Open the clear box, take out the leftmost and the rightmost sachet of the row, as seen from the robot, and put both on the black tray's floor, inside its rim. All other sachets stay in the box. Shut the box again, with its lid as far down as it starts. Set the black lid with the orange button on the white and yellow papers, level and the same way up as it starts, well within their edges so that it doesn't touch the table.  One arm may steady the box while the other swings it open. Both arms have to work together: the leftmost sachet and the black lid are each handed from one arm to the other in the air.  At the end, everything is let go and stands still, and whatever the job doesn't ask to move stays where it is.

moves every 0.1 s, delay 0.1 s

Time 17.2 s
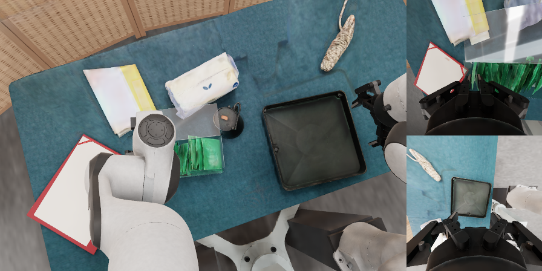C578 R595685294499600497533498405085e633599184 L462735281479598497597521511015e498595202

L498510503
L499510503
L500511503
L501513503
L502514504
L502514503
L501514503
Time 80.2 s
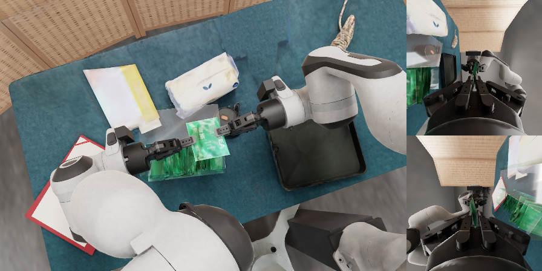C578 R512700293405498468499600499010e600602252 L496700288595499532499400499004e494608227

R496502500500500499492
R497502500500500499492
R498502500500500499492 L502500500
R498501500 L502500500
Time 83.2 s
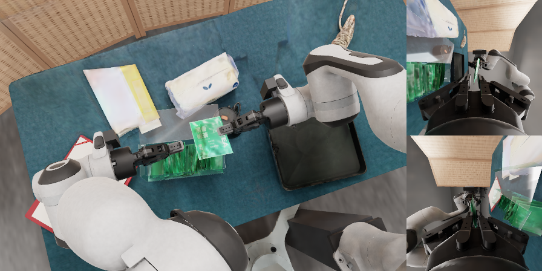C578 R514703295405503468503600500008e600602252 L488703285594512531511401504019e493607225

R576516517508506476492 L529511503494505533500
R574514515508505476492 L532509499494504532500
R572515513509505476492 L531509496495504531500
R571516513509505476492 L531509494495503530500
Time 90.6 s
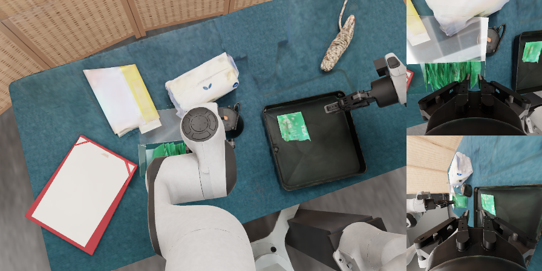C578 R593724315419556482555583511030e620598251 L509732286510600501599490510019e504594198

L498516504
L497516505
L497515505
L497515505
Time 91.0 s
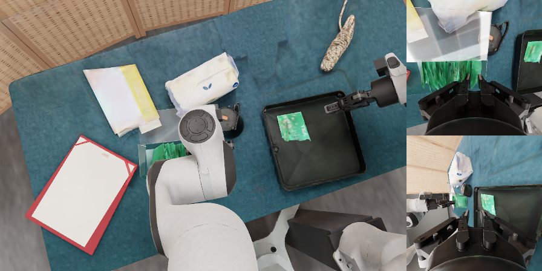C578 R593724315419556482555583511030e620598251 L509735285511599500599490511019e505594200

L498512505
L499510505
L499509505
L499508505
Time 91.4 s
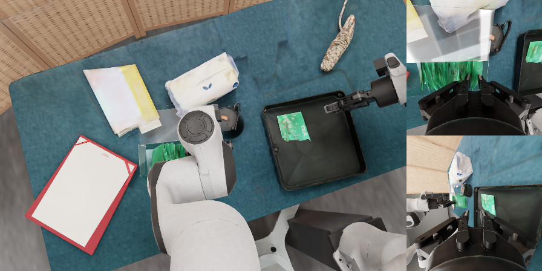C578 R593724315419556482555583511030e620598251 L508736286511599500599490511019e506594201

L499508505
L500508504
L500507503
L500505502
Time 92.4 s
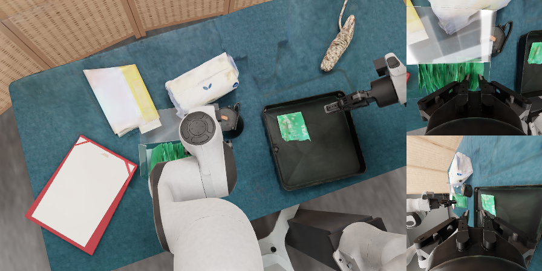C578 R593724315419556482555583511030e620598251 L508738286509600501599491510024e507595202

L498503501500499500508
L498503501500500500506
L497502502
L498501502
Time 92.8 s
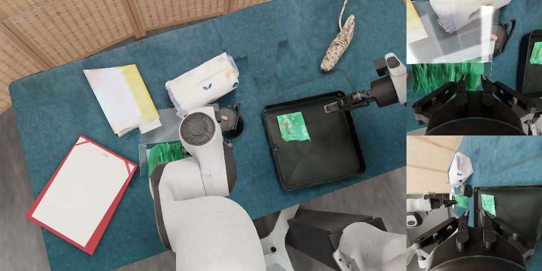C578 R593724315419556482555583511030e620598251 L507739286509600501599491511035e507595204

L498501502
L499500502
hold
hold
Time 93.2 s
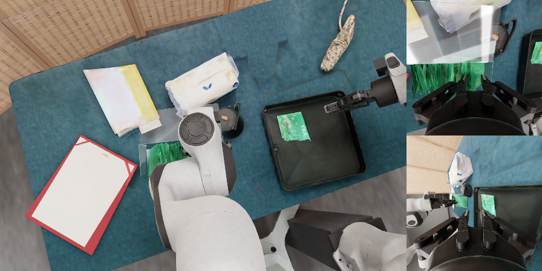C578 R593724315419556482555583511030e620598251 L507739286509600501599491511035e508595204

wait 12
L499499499
L498499499
L498499499499500500465
L498499499499500500465
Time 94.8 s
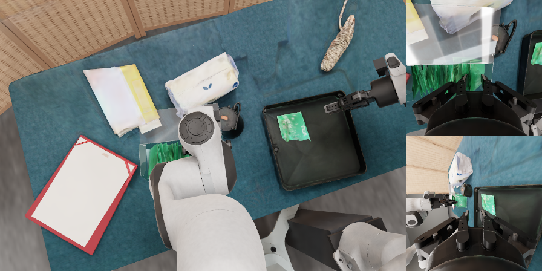C578 R593724315419556482555583511030e621598251 L506739287509600501599491511033e508596204

L499499499499500500468
L500499498499500500477
L500500497499500500486
L500500497499500500492
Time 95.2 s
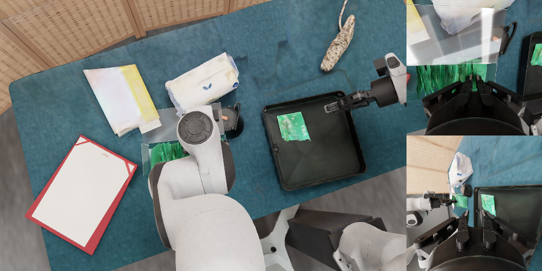C578 R593724315419556482555583511030e621598251 L506739287509600502599491511008e508596204

L500500497499500500493
L500500497499500500493
L500500497
L500500498
hold
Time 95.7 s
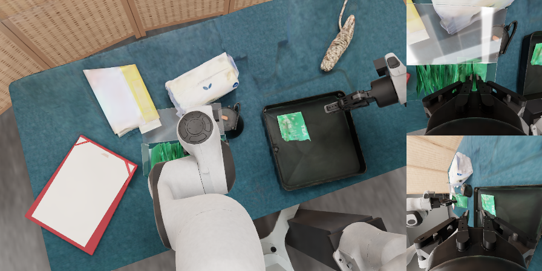C578 R593724315419556482555583511030e621598251 L506739287509600501599491511007e508596204

hold
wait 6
L497493497
L493486496
L492477495
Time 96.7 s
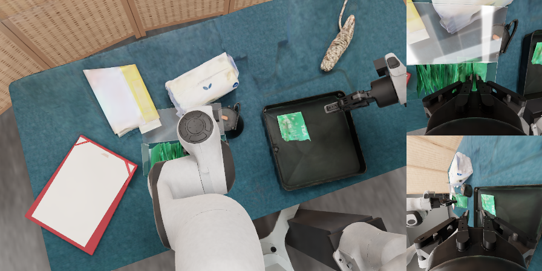C578 R593724315419556482555583511030e621598251 L506739286508600500599492511007e507595204

L492470496
L495460497
L497454497503499498493
L498449498503499498493
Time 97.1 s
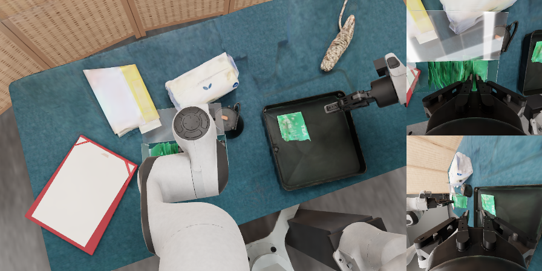C578 R593724315419556482555583511030e621598251 L502733285507600498599494511007e503594198

L499447498503499498493
L499447499503499498493
L500447500503499498493
L501460501502500498493
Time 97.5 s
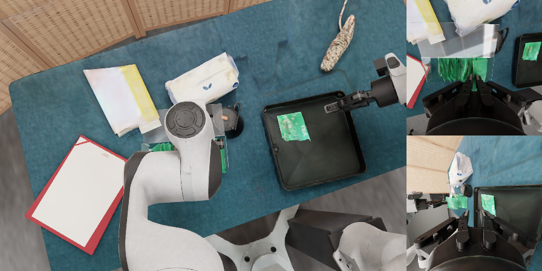C578 R593724315419556482555583511030e621598251 L501719284507600499599493511007e497592187

L503474502
L503486503
L503494504
L503496505
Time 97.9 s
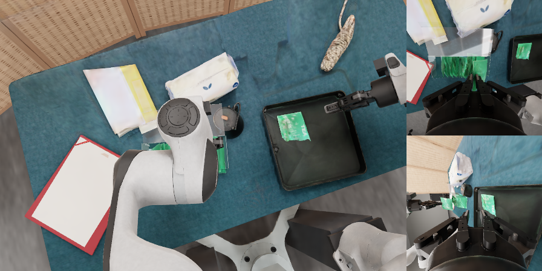C578 R593724315419556482555583511030e621598251 L501712283509600499599491511007e494591180

L503496505
L502496505
L501497504
L500498503
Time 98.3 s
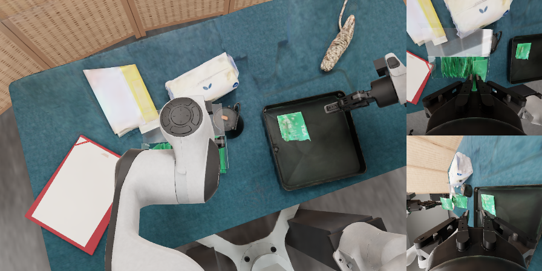C578 R593724315419556482555583511030e621598251 L501712284509600500599491510007e494591180

L500500502
hold
hold
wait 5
R501495506498507492540 L526502501501499496493
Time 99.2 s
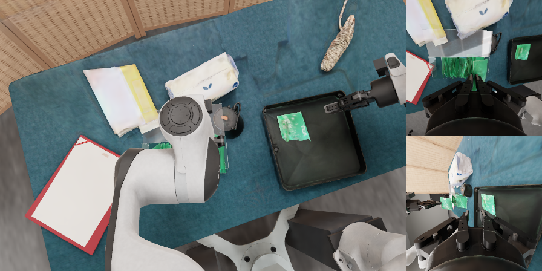C578 R593724315419556482555583511030e621598250 L501711284509600500599491511007e494591180

R502489512496514484540 L551503502502498491493
R503483518494520477540 L573505502503497488493
R500475518494523473540 L584507501503498487493
R499470516494523472533 L585509500503497487493
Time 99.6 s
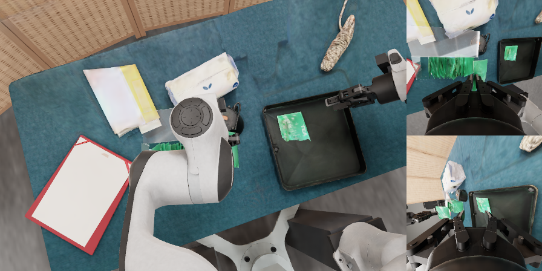C578 R595724319426566490566575500057e621596246 L515711286518598502597482513007e495591181

R500469514494524471524 L583509500503497487493
R501471514494525472515 L580509500502496487493
R503473515494525472506 L579508500503497487493
R504475516494526472500 L578509501503498487493
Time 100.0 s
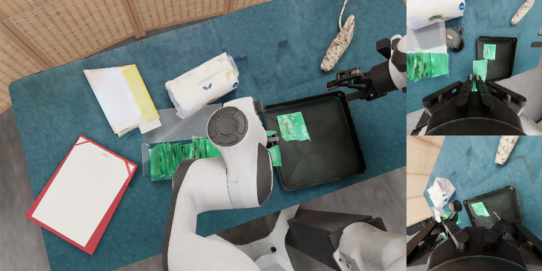C578 R595718325443582498581556482085e624592233 L538712286531595505594469516007e499591184

R504476518494526471500 L578509503504499487493
R505476520495526471500 L576515504503499490493
R506475524496526471500 L575520507503500492493
R508474527497527471500 L572530509503501495493
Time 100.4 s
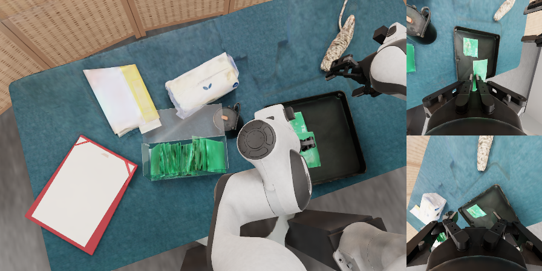C578 R596712328471596500586526456085e624591227 L566714284546589509586454520007e507592190

R508474528496527471500 L571539510503502497493
R507481522497520479500 L565548511503502500493
R506488519499513486500 L561554512502502501493
R506495514500508492500 L544560512502502502493
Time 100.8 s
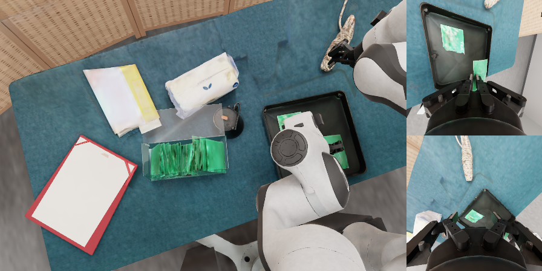C578 R597706332493600500579505439085e622591227 L584722283550586510583449521007e519595197

R507498510500505494500 L529564513503502502493
R506498509501504495500 L514556513503502502493
R504496508501503496500 L505545513503502502493
R501496507501502497500 L502526513503502501493
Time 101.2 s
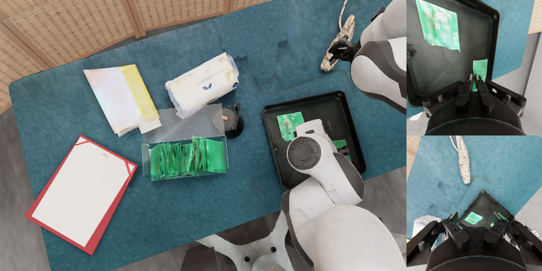C578 R598706335498600499576501435085e621592229 L596741283549587509584450521007e534604208

R500497505 L501510513504502500493
R499498503 L502501511504503500523
L502497508504503500523
L501497506503502500522
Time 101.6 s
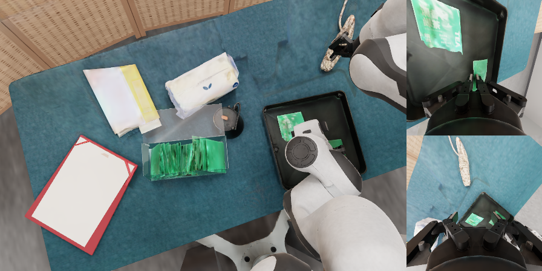C578 R598704336500600500575500434085e621592230 L596746285549587509584451521012e538607212

L501498505503502500513
L500498504502502500505
L500499503
hold
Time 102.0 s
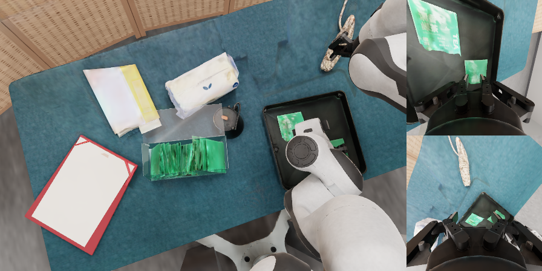C578 R598705336500600500575500434085e621592230 L596746286549587510585450519030e538607212

hold
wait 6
L489491498
L478482495
L473459493
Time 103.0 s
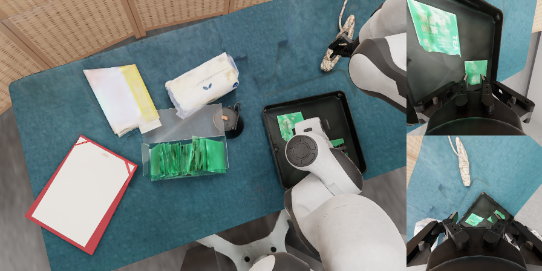C578 R598705336500600500575500434085e621592230 L596746286549587511585450518030e538607212

L471436490
L469420488
L467413484498499496500
L450430483498500494520
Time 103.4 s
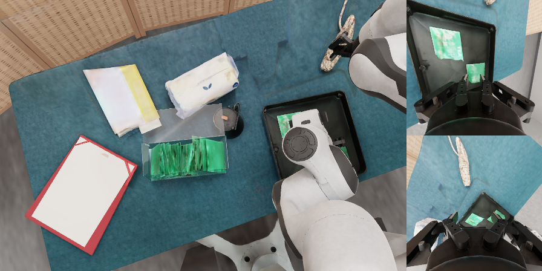C578 R598705336500600500575500434085e621592230 L589732290547587513586452515030e529601206

L434449484499501493520
L415473488499502492517
L404489492500504491508
L401497495501505490500
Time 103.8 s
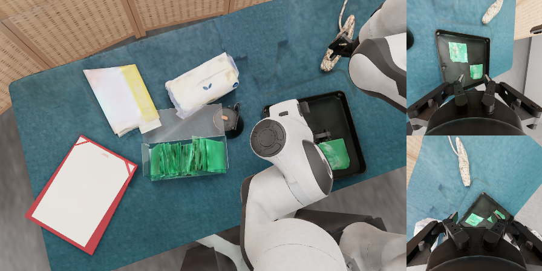C578 R598705336500600500575500434085e621592230 L571717291552584514583447514050e514594197

L402499498502506489500
L406498500503506488500
L410497501504506488500
L411498503504506489500
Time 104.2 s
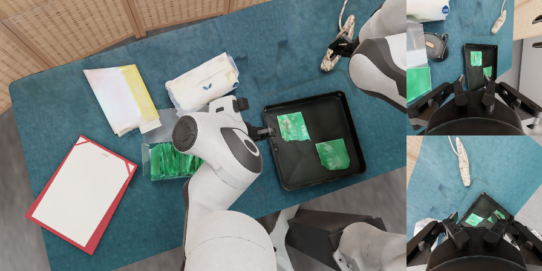C578 R598705336500600500575500434085e621592230 L539718294559579515579439510050e505593196

L411499507504507489500
R478500493500506500500 L410502511504507490500
R456501487500512500500 L409504514504507491500
R435501482500517500500 L408507515503507491500
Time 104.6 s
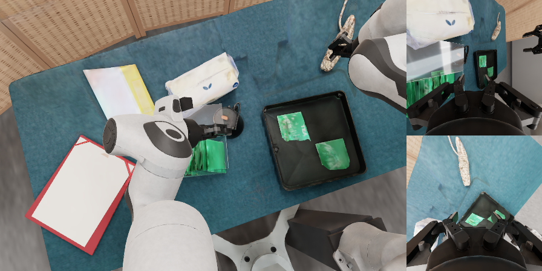C578 R597705336500600500574499433085e620592230 L511716297568571517572431503050e500595201

R422501478500520501500 L408509516503508491500
R418501477500521501500 L408510517502508491500
R420502478500522501500 L406511517502508491500
R422503481500523501500 L406510518502508491500
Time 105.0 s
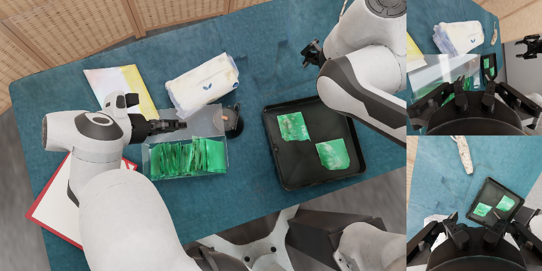C578 R576705329501600500563499422085e617592230 L482717301575564518565425496050e494602217

R422503484500524501500 L405510519502508491500
R420504487500524502500 L415513519503509490500
R418505488499524502500 L425516520504509488500
R417506489499523502500 L454528518506510486500
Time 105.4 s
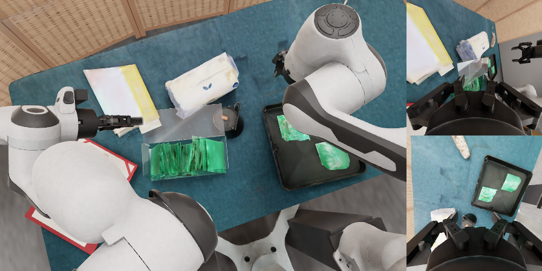C578 R555704322501600501546500411085e613592230 L454719305580557517559420490050e481617232

R416506488499523502500 L478538516507511484500
R415506488498524501500 L503548512508512482500
R415506487498524501500 L517552511509512481500
R438506493498518500500 L516536508507509486500
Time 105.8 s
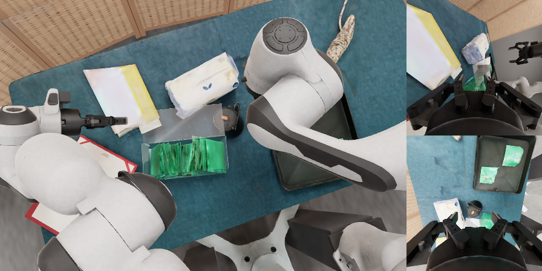C578 R533705316500600501527501404085e607594234 L446730308589544514546414479050e467635239

R461506500498511500500 L509518506504506491500
R481505505499507499500 L502500504502504495500
R492504508499505499500 L498488503501502498500
R495502507499504499500 L497485503
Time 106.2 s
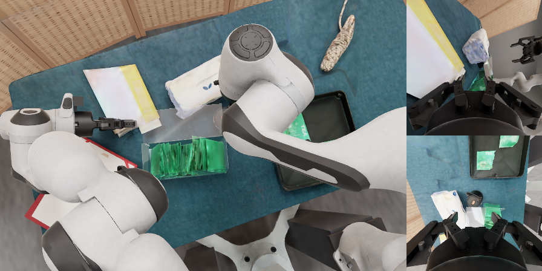C578 R522706314499600500517501402085e602596238 L450740309593535510537411474050e462646243

R495502506500503499500 L499487501
R495502505 L500491499
R496502504 L501495499
R498502502 L501497499
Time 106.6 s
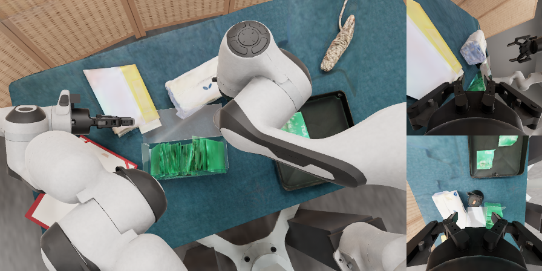C578 R521706315500600500515500401085e601597240 L449737310593534509535411472050e462647242

L501498499
hold
hold
R500499498
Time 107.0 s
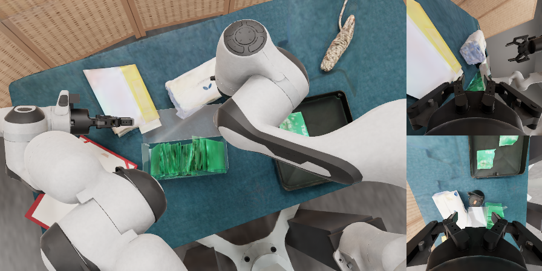C578 R521707316500600500514500401085e601597241 L449737309594534509535411472050e462646242

R500499498 L502500500
R500499498 L502501500
R500499498 L502501499
hold
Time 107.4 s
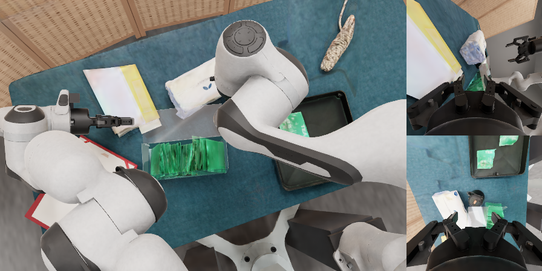C578 R520707316500600500515500401085e600597241 L449736310594534509535410473050e462646242

hold
R502499500
R502499500
R502499500
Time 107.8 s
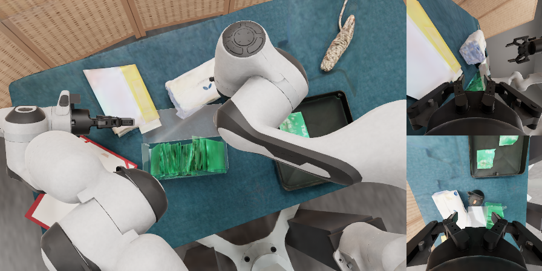C578 R520707316500600500515500401085e600597240 L449736309594534509535410473050e462646242

R502499500
R502499500
R502499500
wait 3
R501501498
R501501498
L507498501
L514495502
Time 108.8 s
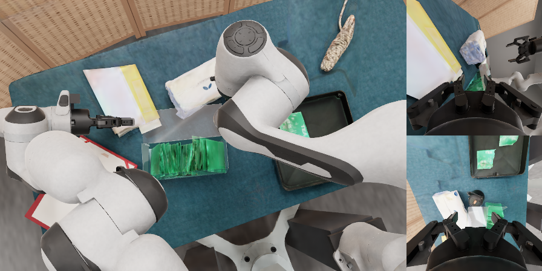C578 R521706316500600500514500401085e601597240 L449737309593534510535410474050e462645242

L521494502
L525492502
L526493502
L525495501
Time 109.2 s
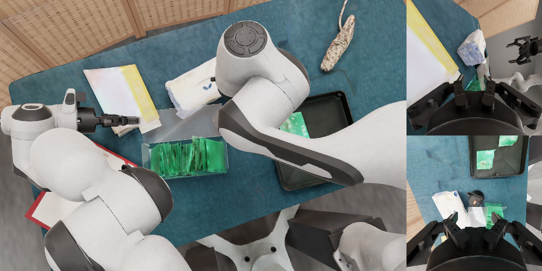C578 R521706316500600500514500401085e601597240 L454736310593534509536410474050e465643243

L517496500
L510497499
L504498499502500499477
L501498499502500499477
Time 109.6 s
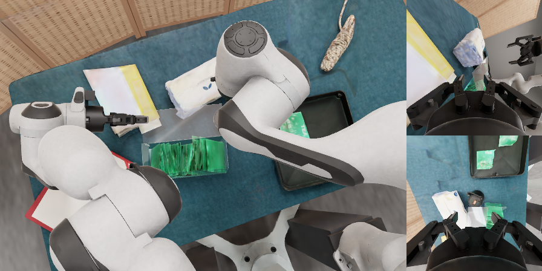C578 R521706316500600500514500401085e601597240 L460735310593535509536410474048e468640243

L500499500501500499480
L500499501501500499489
hold
hold
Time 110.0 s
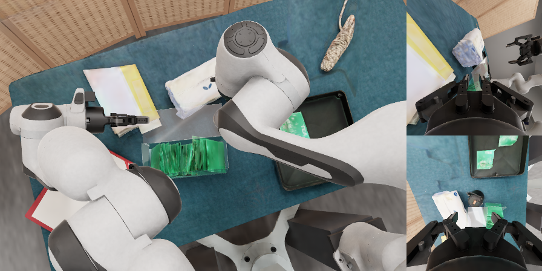C578 R521706316500600500515500401085e601597240 L460735310594534509535410473027e468639243

hold
hold
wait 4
L498495499510504500500
L496490498520507499500
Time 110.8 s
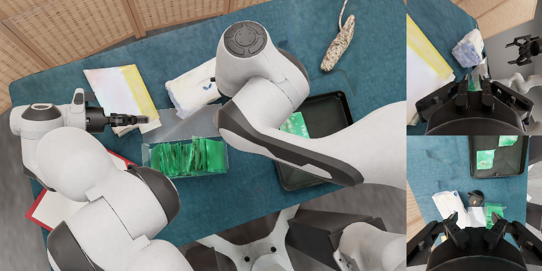C578 R521706316500600500515500401085e601597240 L460735310594533510535410472027e468639243

L497481493528510498500
L498473488532511497500
L500468481534512497500
L502467475534512497500
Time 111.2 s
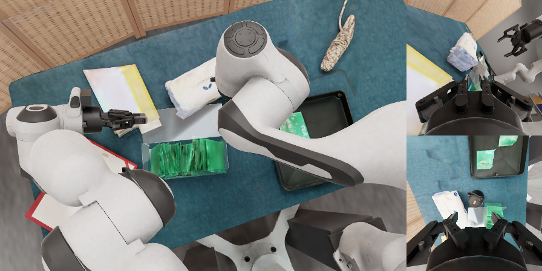C578 R521706316500600500515500401085e601597240 L459730310595530511531422446027e466638241

L505469469535511497500
L507473465535510496500
L509478461535510496500
L510483458535509495500
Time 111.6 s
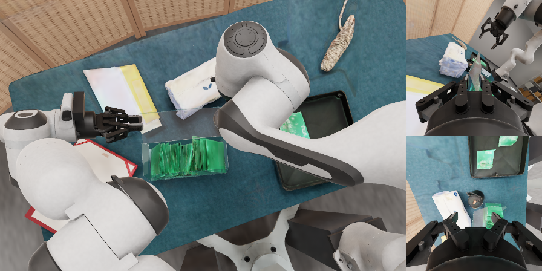C578 R521706316500600500515500401085e601597240 L458723304596525511523447419027e464633237

L510490457535509497500
L510494456535508498500
L510500457535508500514
L510503458536507501514
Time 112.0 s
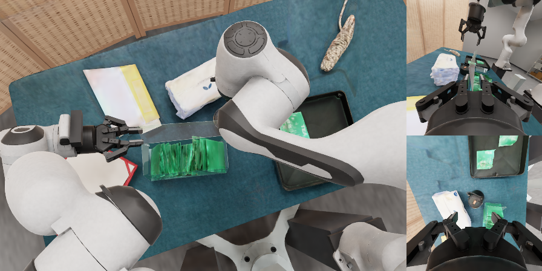C578 R521706316500600500515500401085e601597240 L459721294598519510514479403028e462629232

L509509461536507502511
L508515464536506503500
L507522468535506504500
L507528471535507504500
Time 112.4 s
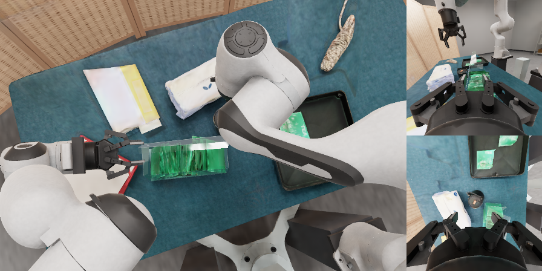C578 R521706316500600500515500401085e601597240 L461724283598517510507516402041e461626229

L505521479525505503500
L504513487514503501500
L502507493506502500500
L501505496
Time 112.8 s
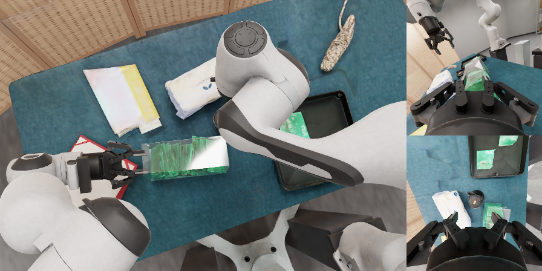C578 R521706316500600500515500401085e601597240 L462729278598517511503540408041e459626228

L481504495
L461504493
L451486503
L450468514
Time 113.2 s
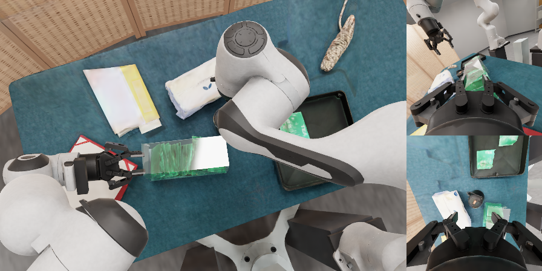C578 R521706316500600500515500401085e601597240 L460729278598518510502542409041e458627228

R502519500499501504500 L467453526495498500500
R504538499498501508500 L485447535490495502500
R507555497497501511500 L514449540482487506500
R510565496496501512500 L537451541476480509500
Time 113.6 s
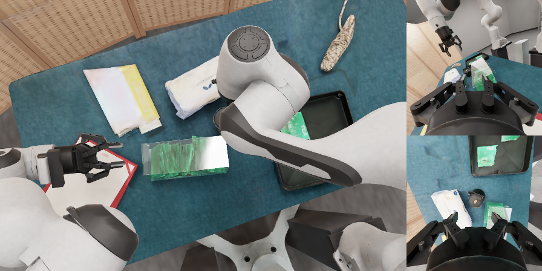C578 R520711316496600501514502401085e600597241 L447718284597521514504540409041e457625224

R511567497496500512500 L555457539471473513500
R510565498497500513500 L566459534469469515500
R505555498497500510500 L571459528468466515500
R500547499498500508500 L572458523469465515500
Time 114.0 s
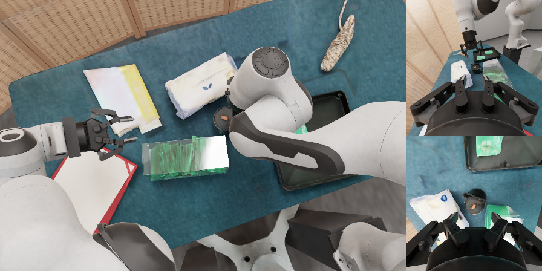C578 R524730314485599499513501401085e598600247 L459708299587541526521518404041e472610218

R494538500499500505500 L552468510478473509500
R490533500499500503500 L532478499487482504500
R491522501 L513491492494489499500
R492513502 L499501492496492498500
